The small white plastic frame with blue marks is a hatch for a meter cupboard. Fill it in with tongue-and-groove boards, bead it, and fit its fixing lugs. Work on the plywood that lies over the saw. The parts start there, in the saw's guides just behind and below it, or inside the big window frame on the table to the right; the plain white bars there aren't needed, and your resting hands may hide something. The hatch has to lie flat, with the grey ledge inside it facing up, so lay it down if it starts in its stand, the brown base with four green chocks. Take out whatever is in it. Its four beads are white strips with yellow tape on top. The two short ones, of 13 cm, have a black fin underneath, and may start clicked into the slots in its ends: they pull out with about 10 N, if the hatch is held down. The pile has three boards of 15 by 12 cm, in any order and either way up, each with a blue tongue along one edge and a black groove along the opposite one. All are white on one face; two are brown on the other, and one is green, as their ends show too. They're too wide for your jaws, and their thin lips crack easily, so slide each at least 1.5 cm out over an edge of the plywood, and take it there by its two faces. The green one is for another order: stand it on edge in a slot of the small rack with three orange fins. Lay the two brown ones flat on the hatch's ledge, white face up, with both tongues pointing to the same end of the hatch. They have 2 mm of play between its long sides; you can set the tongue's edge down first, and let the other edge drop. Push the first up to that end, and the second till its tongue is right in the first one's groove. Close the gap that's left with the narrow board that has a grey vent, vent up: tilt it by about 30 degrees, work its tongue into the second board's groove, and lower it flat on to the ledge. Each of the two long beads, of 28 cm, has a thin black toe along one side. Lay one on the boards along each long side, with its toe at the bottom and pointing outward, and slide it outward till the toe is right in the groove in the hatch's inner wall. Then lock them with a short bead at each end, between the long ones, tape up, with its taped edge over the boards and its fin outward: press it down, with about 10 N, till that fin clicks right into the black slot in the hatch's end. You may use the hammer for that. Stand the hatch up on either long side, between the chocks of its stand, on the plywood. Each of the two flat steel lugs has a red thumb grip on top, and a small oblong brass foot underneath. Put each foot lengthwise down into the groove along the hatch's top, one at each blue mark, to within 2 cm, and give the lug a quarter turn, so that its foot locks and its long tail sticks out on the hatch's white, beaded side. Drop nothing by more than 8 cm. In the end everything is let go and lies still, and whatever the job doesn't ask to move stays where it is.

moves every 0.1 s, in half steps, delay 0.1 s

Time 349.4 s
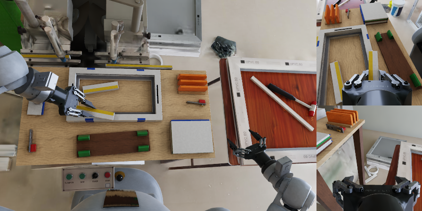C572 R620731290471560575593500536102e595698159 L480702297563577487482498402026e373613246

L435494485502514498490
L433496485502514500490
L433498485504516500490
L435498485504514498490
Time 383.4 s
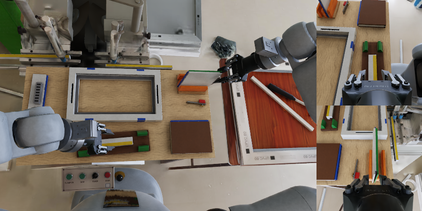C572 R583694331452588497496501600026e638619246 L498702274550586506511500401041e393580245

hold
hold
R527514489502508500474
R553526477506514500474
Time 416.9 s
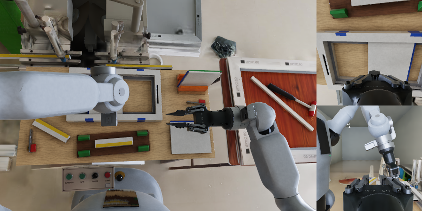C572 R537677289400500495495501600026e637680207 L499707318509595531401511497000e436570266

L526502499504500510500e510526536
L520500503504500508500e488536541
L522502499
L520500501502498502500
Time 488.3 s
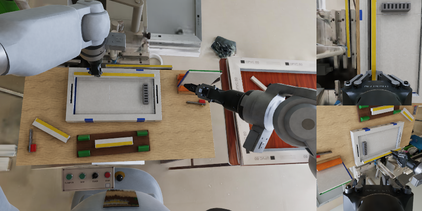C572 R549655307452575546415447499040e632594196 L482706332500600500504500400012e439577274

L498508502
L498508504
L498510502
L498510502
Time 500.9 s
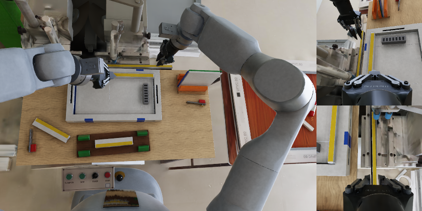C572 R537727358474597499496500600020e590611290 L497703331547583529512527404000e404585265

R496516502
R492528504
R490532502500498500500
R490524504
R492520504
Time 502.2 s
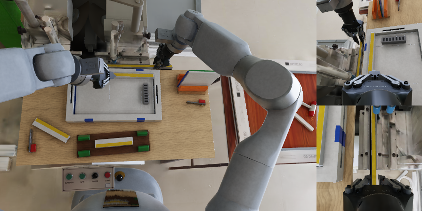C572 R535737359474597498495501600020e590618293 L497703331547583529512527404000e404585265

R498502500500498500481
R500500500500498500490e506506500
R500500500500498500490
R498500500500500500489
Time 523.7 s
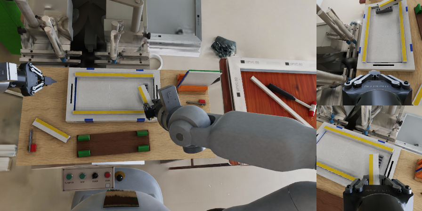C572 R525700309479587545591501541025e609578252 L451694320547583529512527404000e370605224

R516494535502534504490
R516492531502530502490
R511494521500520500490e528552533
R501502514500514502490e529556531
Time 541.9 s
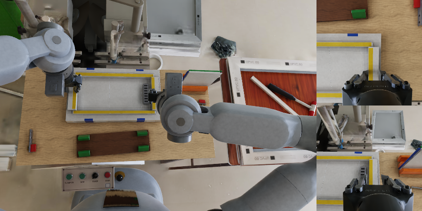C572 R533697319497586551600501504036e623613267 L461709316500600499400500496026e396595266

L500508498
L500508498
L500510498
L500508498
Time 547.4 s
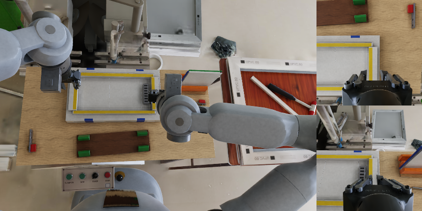C572 R534700320497586551600501504008e623614268 L461699316500600499400500496035e395592263

R504524498
R502522498
R502514498
R500512498
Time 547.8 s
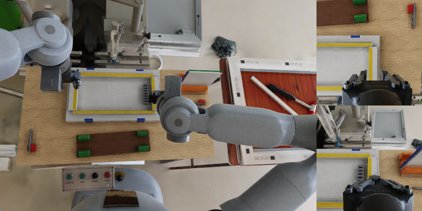C572 R534704320497586551600501504000e624616268 L461699316500600499400500496035e395592263

R500512498
R500510498
R500508498
R498508498
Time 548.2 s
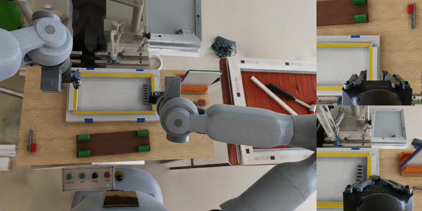C572 R534706320497586551600501504000e624617268 L461699316500600499400500496035e395592263

R498510498
R498510498
R500510498
R500510498
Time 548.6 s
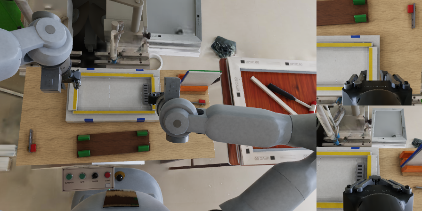C572 R534707320497586551600501504000e623617269 L461699316500600499400500496035e395592263

R500508498
R500506496
R500506496
R500506496
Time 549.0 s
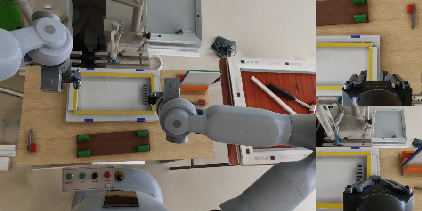C572 R534708321497586551600502504000e623618269 L461699316500600499400500496035e395592263

R500504496
R500504496
R502504496
R502504496
R502504496
R502504496
R502504496
R500504496
R500504496
R500504498
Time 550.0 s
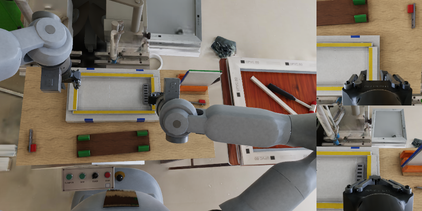C572 R534708321497586551600501504000e623618269 L461699316500600499400500496035e395592263

hold
hold
hold
hold
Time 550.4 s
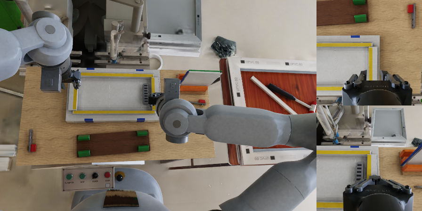C572 R535709320497586550600501504000e623618269 L461699316500600499400500496035e395592263

hold
R498500500
R498504500
R498504500
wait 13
R500504498
R500504498
R500504498
R500504498
R500504498
R500504498
R500504498
R500504498
R500504498
R500504498
R500504498
R500504498
R500504498
R500504498
R500478498
R500454498
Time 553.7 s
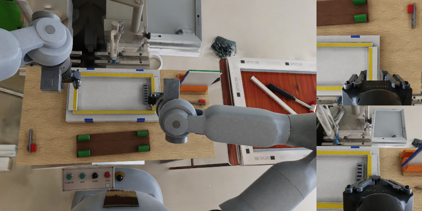C572 R534708320497586550600501504000e623618269 L461699316500600499400500496035e395592263

R500434506
R500430508
R500454508
R500478510
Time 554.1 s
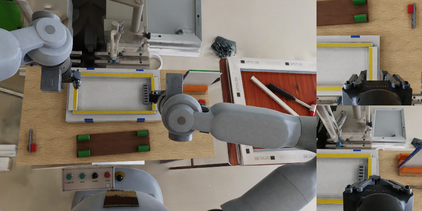C572 R534698319497587549600501505000e624614266 L461699316500600499400500496035e395592263

R502494504
R502494504
R500496502
hold
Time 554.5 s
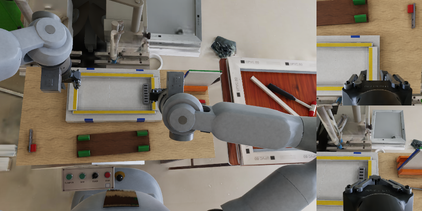C572 R534697320497586550600501505000e624613266 L461699316500600499400500496035e395592263

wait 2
R526486495 L506502496494492494500
R553474487 L514502491489484488500
R565470483 L512506493487480489500
R539482486 L506506496492488492500
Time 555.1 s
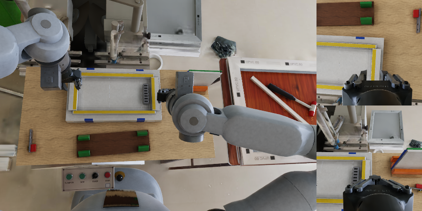C572 R541694319497586550600501505000e630614258 L463699315506600495401505489035e394593263

R539482486 L506506496492488492505
R553476481 L514506489487484489505
R565470483 L514506491487482489500
R540480490 L508504496494488492500
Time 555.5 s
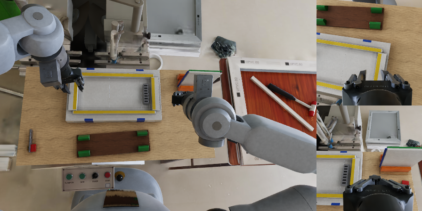C572 R551689315497587550600501505000e638618245 L466699313514598488403511478039e393595264

R540478490 L508506496492488492500
R553474481 L514506489487484489500
R563468483 L514508491487482487500e482526501
R540480490e509482430 L508506496494488492500e486520501
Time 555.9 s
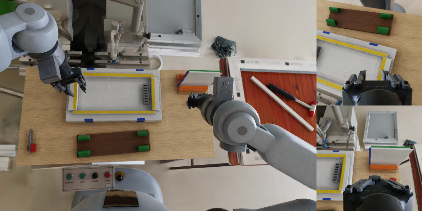C572 R562684313497586551600501505000e643622232 L468700312523596483407516467039e392597264

R539482486e498446420 L510504494492488492505
R559472483 L518502489489486488505
R577464482e482436379 L514506491487482487500
R562472489e484458409 L508506494492488492500
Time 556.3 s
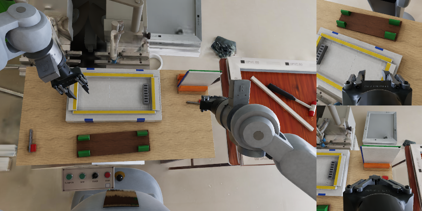C572 R567681310496586550600502506000e643615218 L471700311530593481411520458043e389600263

R534484496e486468451 L512506493489484488500
R512496499 L523506487483476483500
R504500500 L521510485479472481500
Re479456487 L523508485481472479500e469542487
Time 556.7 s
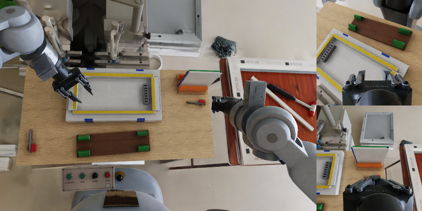C572 R575678309497586551600501505000e640607205 L475701308544586477422524442044e386604262

Re473444483 L521508485481472479506e467546484
R508502500 L525508481479474479506
R504502500 L527506483481474481506
R502502500e475456487 L525508483481472481500
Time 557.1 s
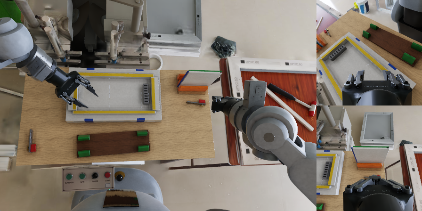C572 R575677309497586551600501505000e637601204 L479701306560576476438526426048e380611259

Re467444484 L525510479479472479500
R510502498 L525510477479474479500
R504502498 L525510479479474481500
Re474462491 L525508479479474481500e473546469
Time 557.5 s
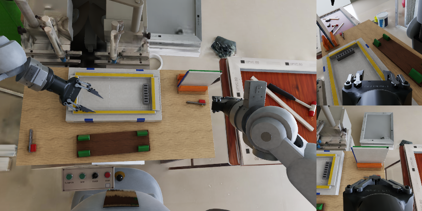C572 R575677309497586551600501504000e633594201 L486702304577561482461522410051e375619253

Re465452490 L525508477479474481500e472548467
R508504498 L527506479481472479500
R504504498 L527504481483476481500
Re476472495 L521508479483482485500
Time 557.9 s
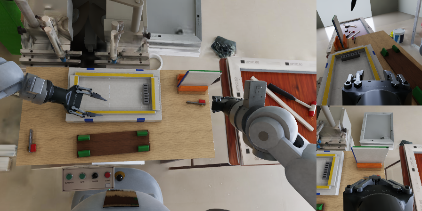C572 R575677309497586551600501504000e629588200 L490702302587549490481515403051e370626248

Re470462493 L517506483487484487500
R506502498 L509504488492492492500
R504502498 L509504488494494494500
Re478476497 L512502491494492492500
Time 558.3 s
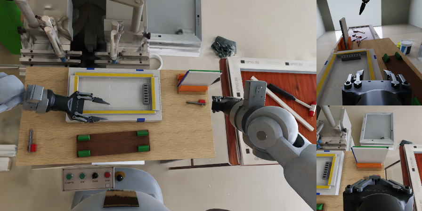C572 R575677309497586551600501504000e625583199 L493703299592540497494507400051e368630244

Re472470497 L511504485492490492500
R506502500 L511504487492490492500
R502504500 L511504487492490492500
L508504490494494494500
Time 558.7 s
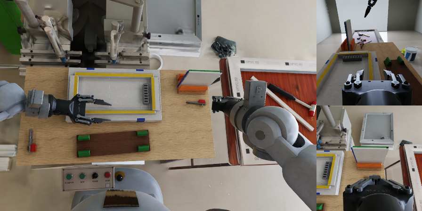C572 R575677309497586551600501504000e622580198 L495703298594535503502502400051e367631242

Re482482499 L506502492
Re482482497 L504502496
R506502498 L502502496
L502502496
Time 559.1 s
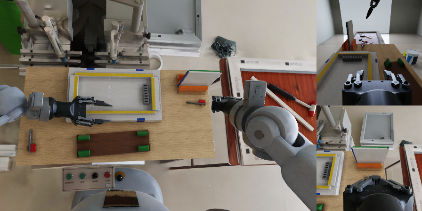C572 R575677309497586551600501505000e620578198 L496704298594533504504500400051e367632241

L502502496
L502502496
L502502496
L502502496
L502500496
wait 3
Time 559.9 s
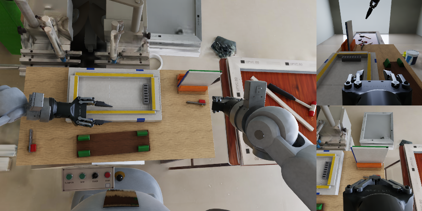C572 R575678309497586551600501504000e620578198 L496704297594533503504500400051e367632242

hold
L514512501
L526520503
L528524501
L520518505498498500500
L512512505
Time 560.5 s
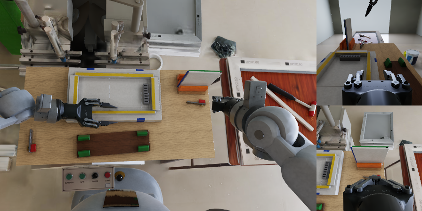C572 R575678309497586550600501504000e620578198 L500707297594533503504500400051e369632247

L506512504500500500492
L502512504500500500492
L498512504502500500494
L498512504
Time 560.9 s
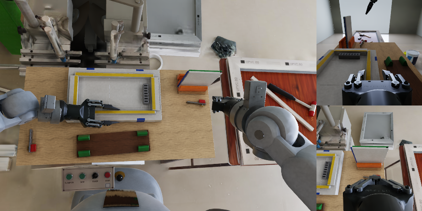C572 R575678309497586550600501504000e620578198 L502710297594533503504499400044e371632250

L500508504
L500508502
L498508502e498510498
L498510502e498510498
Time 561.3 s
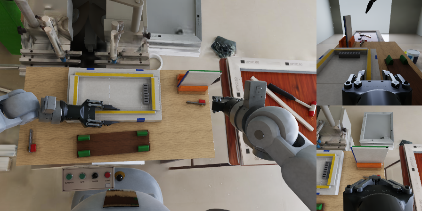C572 R575678309497586550600501504000e620578198 L502711297594533503504499400043e371632251

L498506506
L498504506
L498502504
L498500504
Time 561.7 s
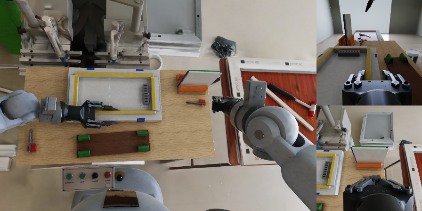C572 R575678309497586550600501504000e620578198 L502712297595533503504499400043e371634251

L498500504
L498500504
L498500504
L498500504
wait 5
L500500500500500500460
L500500500500500500460
L502500500498500500467
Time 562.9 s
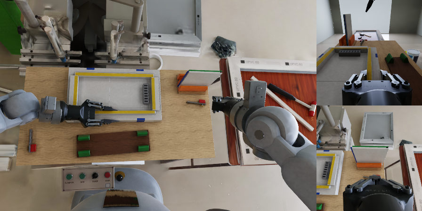C572 R575678309497586550600501504000e620578198 L502712298594533504504500400034e371634251

L502500500498500500466
L500500500500500500466
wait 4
L502490500494500500490
L502480500488500501490
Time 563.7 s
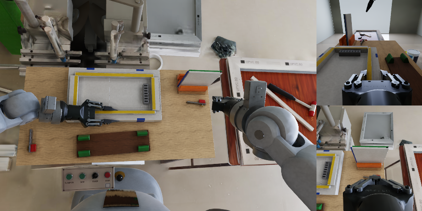C572 R575678309497586550600501504000e620578198 L502712298594533503504498400034e371634251

L500472498484500499490
L500470498482500499490
L502464498478500499490
L502458498476500499490
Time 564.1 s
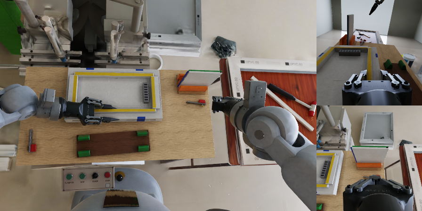C572 R575678309497586550600501504000e620578198 L502708298594533501505488401034e371632250

L502456496474502497490
L502456496474502497490
L504456498474502497490e500504500
L504456496474502497490e500506500
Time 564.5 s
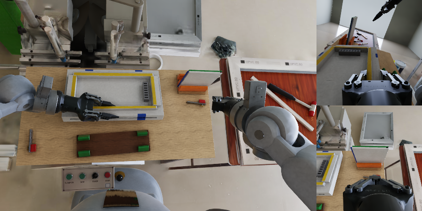C572 R575678309497586550600501504000e620578198 L501699298595532494505467406034e371630250

L504458496474502497490
L504458498474502497490
L506458498474502497490
L504458496474502497490
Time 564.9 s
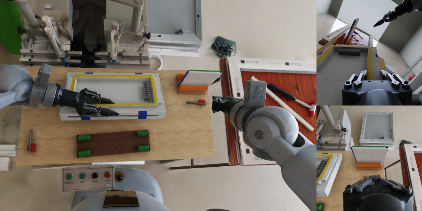C572 R575678309497586550600501504000e620578198 L501693298595530489505451413034e371630251

L504460496474502497490
L506462496474502497490
L506462496476502497490e504502508
L504464496474502495490e504502508
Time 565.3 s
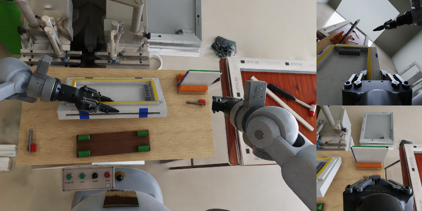C572 R575678309497586550600501504000e620578198 L501685298595526483505433426034e372628253

L504464496474502495490
L504466498474500495490
L504468496474500497490
L504470498472502497490
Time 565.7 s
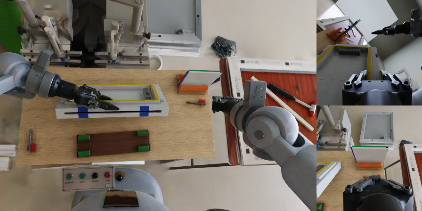C572 R575678309497586550600501504000e620578198 L501680298595521479504420440034e373628255

L504472496472502495490e515478521
L504474498474502495490e517472519
L504474496474502497490
L504474498474500497490
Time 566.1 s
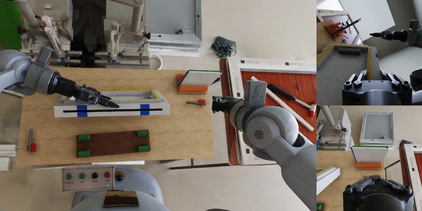C572 R575678309497586550600501504000e620578198 L501677298595516475503411455034e375625257

L504472498472500495490
L504468500474500495490e529448525
L504454500474502495490e548410532
L502440502476500497490
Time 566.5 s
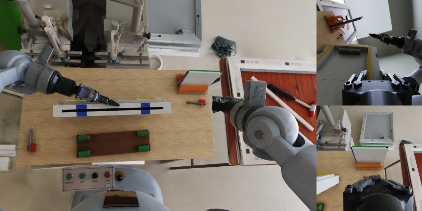C572 R575678309497586550600501504000e620578198 L501673297596509472503403477034e380618261

L502440494480498497490
L503446480482498495490e542420500
L504462458486498495490e525442489
L503478446490496496490
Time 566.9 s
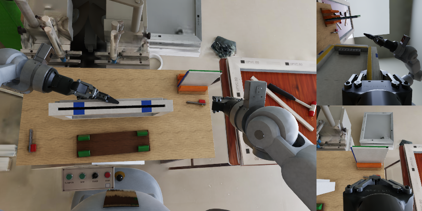C572 R575678309497586550600501504000e620578198 L501665295596505472503400491034e388603263

L504486462492498494490
L504480468494498492490
L502482468496496494490e514470489
L504482464494496494490e520462491
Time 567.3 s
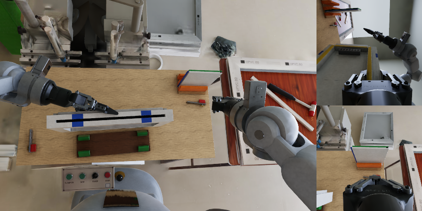C572 R575678309497586550600501504000e620578198 L501665287597504474503400495034e387599259

L505482476496500496490
L503482482496498494490
L503482484496498494490
L505484482496498494490e512482497
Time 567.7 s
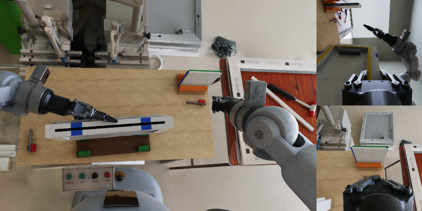C572 R575678309497586550600501504000e620578198 L501665282597503475503400498034e389595258

L505484486e516478499
L503484488
L504482490498498496490
L504482490
